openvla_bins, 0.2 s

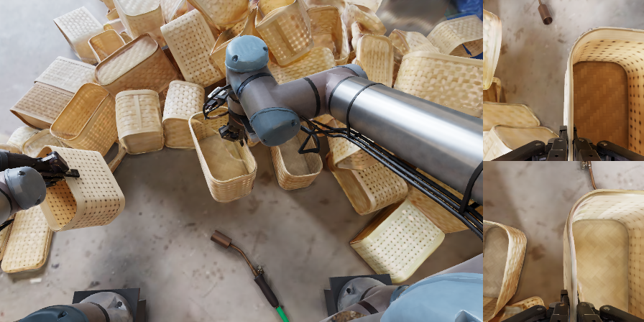R 3 -59 737, -2 42 91, -93 32 -17, 5. L -457 37 708, 42 13 90, -72 66 24, 5. Camera 956, 2 -42 -91

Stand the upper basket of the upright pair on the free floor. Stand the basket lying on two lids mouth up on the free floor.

116 140 153 128 125 121 1 164 122 150 112 112 140 0
